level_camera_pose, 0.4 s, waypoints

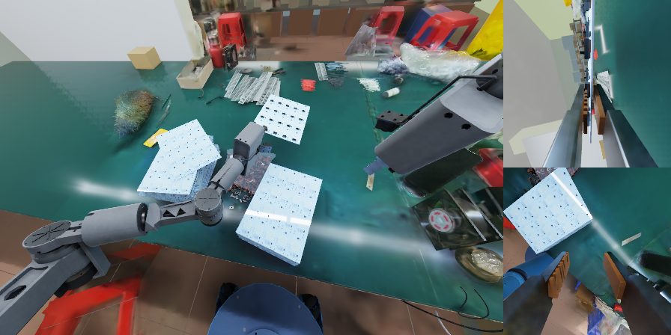R 206 248 169, -11 98 15, 83 1 56, 36. L 8 372 401, 46 14 88, -21 98 -4, 6. Base. Head 8 56. Camera 520, -7 82 57, 100 8 0
R551562292489598515583501556036 L502593350546514588479598496006 B500500500 E500500

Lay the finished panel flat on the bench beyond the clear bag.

R551562292490598515583500556036 L503607363546529584484596476000
